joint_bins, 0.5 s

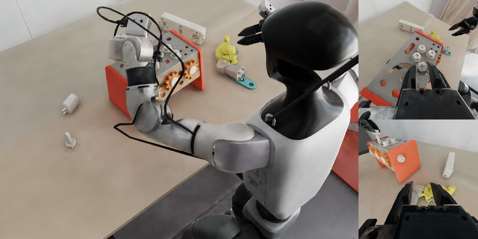R joints -55 -76 62 32 80 -3 52, 375 -209 129, 56 72 -40, 76 -64 -8, 38. L joints -80 40 -18 19 -10 74 -70, 391 87 200, 41 -68 -61, -79 -60 14, 23. Camera -220 415 780, 52 -35 -78, -55 -83 0

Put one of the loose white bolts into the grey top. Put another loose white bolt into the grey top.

128 128 128 128 128 128 128 122 134 128 130 122 127 129 130 21
